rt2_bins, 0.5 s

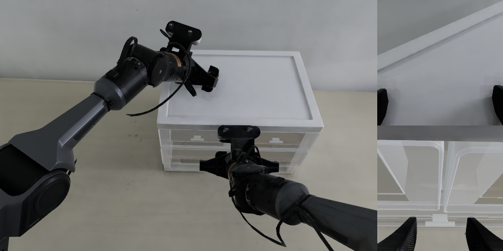R 373 -110 123, 69 1 -72, 2 -100 0, 45. L 543 -10 243, 68 -37 -63, -48 -88 0, 99. Camera 5 -23 716, 61 3 -79, 6 -100 0

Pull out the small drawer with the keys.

0 104 178 174 139 125 127 136 128 128 128 129 128 128 0
